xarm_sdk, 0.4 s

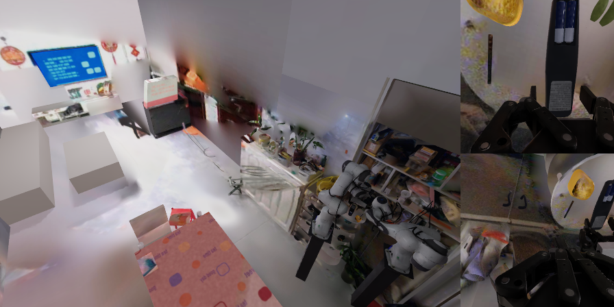R 221 -56 180, 45 -13 -89, 27 96 0, 0. L 364 63 17, 0 2 -100, 18 98 2, 64. Camera -1488 495 1805, 70 38 -61, 48 -88 0
right.set_servo_cartesian([220.9, -55.7, 180.3, -179.8, 27.7, 164.6])
right.set_gripper_position(0)
left.set_servo_cartesian([363.7, 63.2, 16.6, 178.6, -0.1, 169.9])
left.set_gripper_position(616)

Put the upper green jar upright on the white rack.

right.set_servo_cartesian([232.9, -93.1, 279.0, -179.8, 30.5, 163.0])
right.set_gripper_position(3)
left.set_servo_cartesian([340.7, 89.6, 73.9, 177.8, 3.4, 168.8])
left.set_gripper_position(617)
